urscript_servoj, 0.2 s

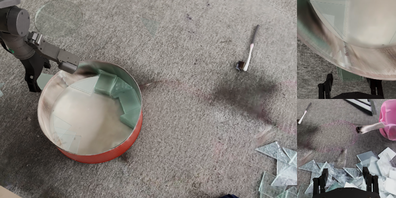R joints -5 16 23 -115 -8 55 47, 476 -321 147, 79 23 -56, 27 -96 -2, 72. L joints -104 68 135 -81 -23 19 -58, 386 480 39, 1 1 -100, -96 -27 -1, 72. Camera 135 10 826, 38 20 -90, 46 -89 0
servoj([-0.0882, 0.2797, 0.4016, -2.0062, -0.1475, 0.9547, 0.8203]) # right
rq_move(0) # right
servoj([-1.8221, 1.1920, 2.3597, -1.4127, -0.4058, 0.3401, -1.0078]) # left
rq_move(2) # left

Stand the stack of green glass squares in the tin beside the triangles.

servoj([-1.6882, 1.1882, 2.2516, -1.3826, -0.3799, 0.3362, -0.9904]) # left
